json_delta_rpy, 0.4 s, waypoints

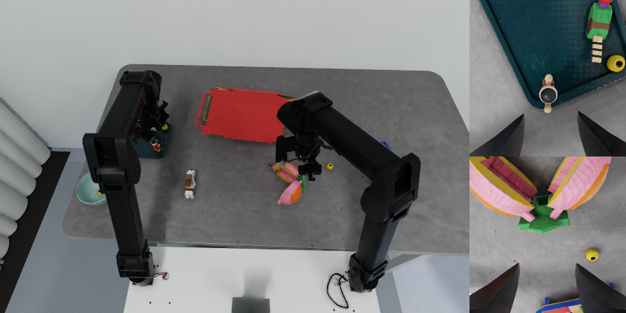R 291 -174 138, -3 -25 -97, 100 -7 -1, 46. L 420 326 109, 8 16 -98, 90 -43 0, 44. Camera -137 34 872, 53 2 -85, 3 -100 -1

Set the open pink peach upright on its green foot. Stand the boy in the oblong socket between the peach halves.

{"right": {"position": {"x": -4.7, "y": 17.3, "z": -3.1}, "rotation": {"roll": 0.2, "pitch": 2.1, "yaw": 8.2}, "grip": 0.53}, "left": {"position": {"x": 0.0, "y": 0.1, "z": -0.3}, "rotation": {"roll": 0.0, "pitch": 0.1, "yaw": 0.1}, "grip": 0.48}}
